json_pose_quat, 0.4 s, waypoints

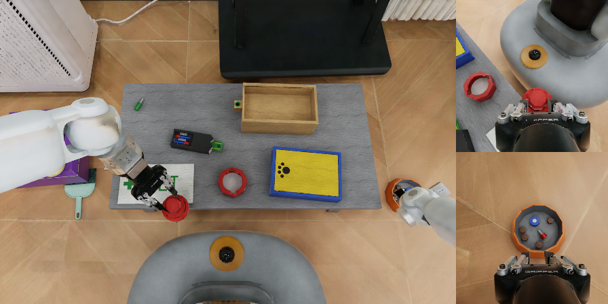R 372 -608 84, 22 -33 -92, -85 -53 -2, 27. L 308 137 401, -31 -36 -88, -75 66 0, 36. Camera 155 -4 1198, 34 0 -94, -1 -100 0
{"right": {"position": [0.372, -0.608, 0.084], "rotation": [0.090, 0.855, -0.477, 0.180], "gripper": 0.027}, "left": {"position": [0.308, 0.137, 0.401], "rotation": [0.223, 0.401, -0.883, 0.102], "gripper": 0.036}}

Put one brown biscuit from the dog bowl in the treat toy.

{"right": {"position": [0.381, -0.634, 0.039], "rotation": [0.048, 0.892, -0.442, 0.089], "gripper": 0.028}, "left": {"rotation": [0.224, 0.401, -0.882, 0.102], "gripper": 0.000}}
